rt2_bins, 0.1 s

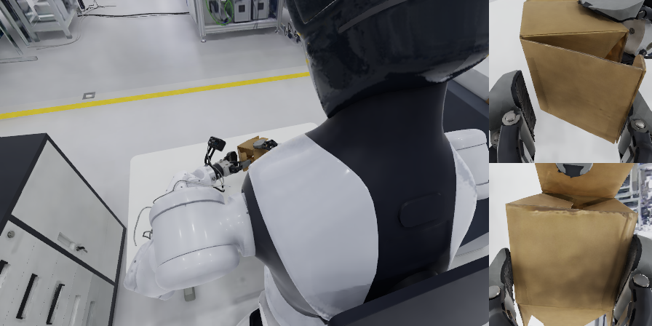R 451 -29 166, 50 82 -29, 41 7 91, 88. L 442 36 173, 36 -92 -16, -82 -40 41, 80. Camera -165 216 888, 62 -19 -76, -30 -96 0

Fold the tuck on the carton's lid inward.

0 128 128 128 128 128 128 71 128 128 128 128 128 128 66
